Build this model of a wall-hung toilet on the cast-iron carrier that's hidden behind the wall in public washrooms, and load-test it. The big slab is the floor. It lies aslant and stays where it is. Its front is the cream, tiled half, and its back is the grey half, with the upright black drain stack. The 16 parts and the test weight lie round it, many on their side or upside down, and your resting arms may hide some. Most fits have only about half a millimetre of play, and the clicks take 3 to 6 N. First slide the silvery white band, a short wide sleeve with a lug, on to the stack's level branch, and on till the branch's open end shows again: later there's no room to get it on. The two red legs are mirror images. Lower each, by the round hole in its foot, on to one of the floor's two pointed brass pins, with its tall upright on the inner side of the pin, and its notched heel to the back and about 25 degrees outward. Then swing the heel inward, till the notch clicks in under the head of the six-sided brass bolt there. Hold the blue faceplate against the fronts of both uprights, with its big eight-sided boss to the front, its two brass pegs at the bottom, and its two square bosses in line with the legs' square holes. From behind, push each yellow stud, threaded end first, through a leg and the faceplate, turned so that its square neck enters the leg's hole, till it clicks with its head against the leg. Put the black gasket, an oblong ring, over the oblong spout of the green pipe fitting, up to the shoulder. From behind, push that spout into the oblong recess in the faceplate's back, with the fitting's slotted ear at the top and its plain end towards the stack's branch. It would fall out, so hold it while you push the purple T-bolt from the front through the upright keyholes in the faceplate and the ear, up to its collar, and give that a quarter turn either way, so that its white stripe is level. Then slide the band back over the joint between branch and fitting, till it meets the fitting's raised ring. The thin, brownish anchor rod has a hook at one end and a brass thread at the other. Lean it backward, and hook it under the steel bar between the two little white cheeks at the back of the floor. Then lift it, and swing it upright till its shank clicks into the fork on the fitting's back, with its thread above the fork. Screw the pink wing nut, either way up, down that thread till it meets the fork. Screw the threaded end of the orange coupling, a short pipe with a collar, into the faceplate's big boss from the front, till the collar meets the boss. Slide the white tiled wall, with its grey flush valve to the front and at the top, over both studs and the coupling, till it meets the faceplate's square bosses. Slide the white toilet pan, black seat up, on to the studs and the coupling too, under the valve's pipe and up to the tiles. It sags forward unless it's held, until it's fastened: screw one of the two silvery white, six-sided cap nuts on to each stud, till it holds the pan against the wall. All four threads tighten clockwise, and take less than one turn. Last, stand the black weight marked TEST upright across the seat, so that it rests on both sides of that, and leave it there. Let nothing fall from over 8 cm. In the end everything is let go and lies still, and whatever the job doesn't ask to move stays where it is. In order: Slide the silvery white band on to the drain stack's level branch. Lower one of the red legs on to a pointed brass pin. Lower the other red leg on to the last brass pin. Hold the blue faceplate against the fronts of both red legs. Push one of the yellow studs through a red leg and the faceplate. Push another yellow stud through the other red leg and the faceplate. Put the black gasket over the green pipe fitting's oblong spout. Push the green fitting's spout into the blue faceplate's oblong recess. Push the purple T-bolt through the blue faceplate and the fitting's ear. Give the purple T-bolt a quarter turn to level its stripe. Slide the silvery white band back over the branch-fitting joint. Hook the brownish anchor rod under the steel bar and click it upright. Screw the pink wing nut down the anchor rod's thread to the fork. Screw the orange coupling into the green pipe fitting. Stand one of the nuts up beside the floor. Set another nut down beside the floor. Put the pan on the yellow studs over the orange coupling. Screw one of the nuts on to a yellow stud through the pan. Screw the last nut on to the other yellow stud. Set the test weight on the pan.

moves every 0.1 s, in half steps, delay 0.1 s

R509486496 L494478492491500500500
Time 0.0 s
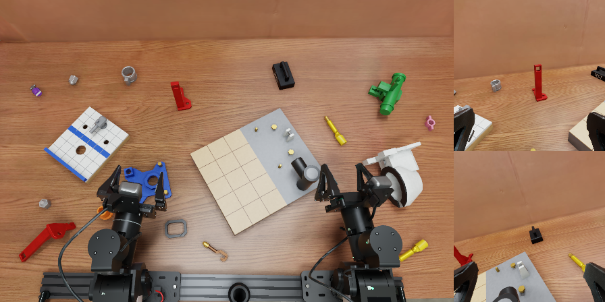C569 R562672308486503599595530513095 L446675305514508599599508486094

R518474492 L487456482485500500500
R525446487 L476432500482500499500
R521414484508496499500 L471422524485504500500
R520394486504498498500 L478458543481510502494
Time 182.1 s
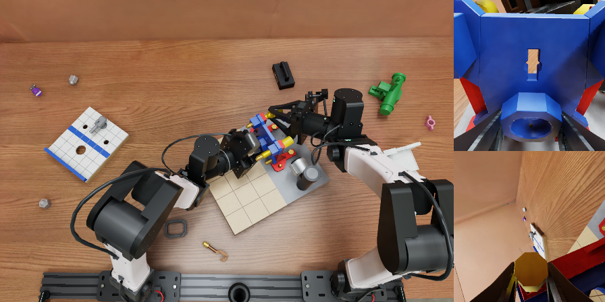C569 R525685346416531545517593467027 L519700331585528545547500412044

R513502509479506483500 L492500506
R510492513478504479500 L492500506
R510494513479502477500 L494500505
R511496515480502476500 L496500502
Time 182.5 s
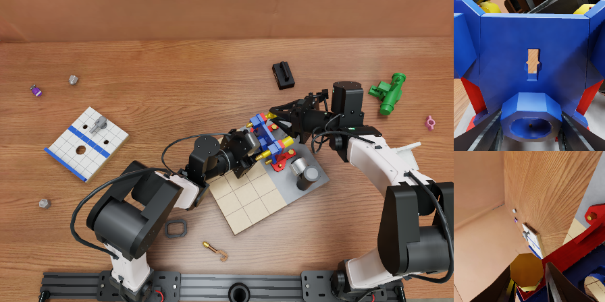C569 R526685345419543539521584451027 L519700331585528545547501412044

R513498518481500473500 L496500502
R510502522481498473500
R508502523481498473500
R508504523481498473505
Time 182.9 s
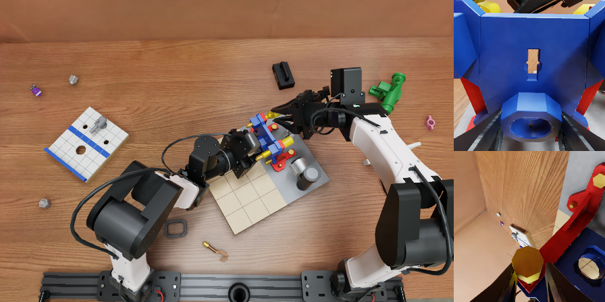C569 R527684344424558528529570435027 L519700331585528545547501412044

R510504522481498473505
R510504522481496473500
R510502522481496473500
R510504522481496473500
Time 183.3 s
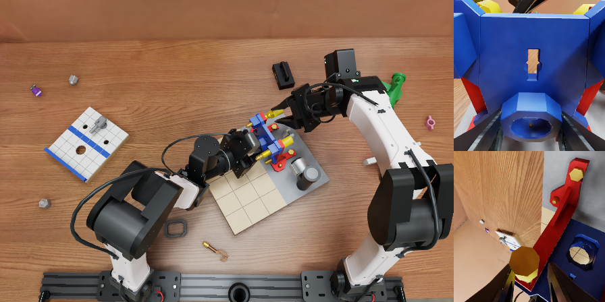C569 R528684344430570515536553423031 L519700331584528546547501412044

R508504523480494474500
R507504521492494482500
R505506522503496488500
R504504514507496492500
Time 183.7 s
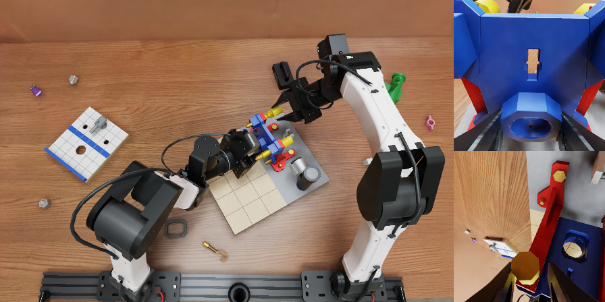C569 R529684345437577504541538417031 L518700331584528546548501412044

R501500513506496493500
R501500513506496495500
R501500513506496495494
R500502509505496496494
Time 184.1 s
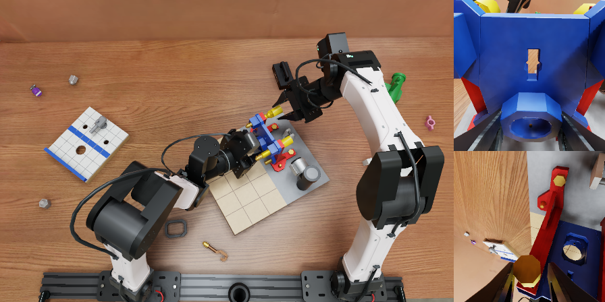C569 R529684346438578505542538418030 L518700331584528546548500412044

R500502504
hold
hold
hold
